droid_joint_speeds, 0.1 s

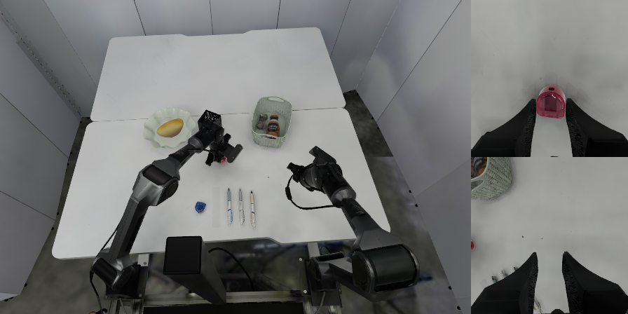R joints 8 73 -42 0 40 43, 275 -269 150, 40 5 -91, -52 -81 -28, 26. L joints -35 143 -124 2 65 90, 443 9 29, 14 -7 -99, -81 57 -15, 33. Camera -124 -49 963, 52 0 -86, -2 -100 -1

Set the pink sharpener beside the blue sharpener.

[0.00, 0.00, 0.00, 0.00, 0.00, 0.00, 0.73, 0.00, -0.09, 0.10, 0.01, -0.05, 0.00, 1.00]
